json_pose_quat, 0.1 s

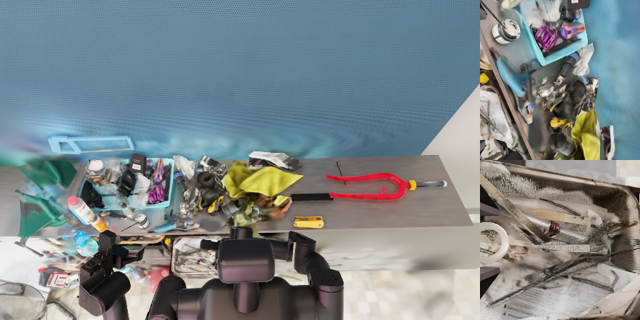R 297 156 36, -1 46 -89, 100 0 -1, 55. L 257 432 398, 74 -33 -59, -41 -91 0, 107. Camera -128 -3 1482, 57 2 -82, -1 -100 -3
{"right": {"position": [0.297, 0.156, 0.036], "rotation": [0.170, -0.686, -0.687, -0.166], "gripper": 0.055}, "left": {"position": [0.257, 0.432, 0.398], "rotation": [0.092, 0.873, -0.187, 0.441], "gripper": 0.107}}

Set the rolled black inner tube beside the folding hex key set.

{"right": {"position": [0.299, 0.148, 0.078], "rotation": [0.171, -0.686, -0.686, -0.170], "gripper": 0.054}}
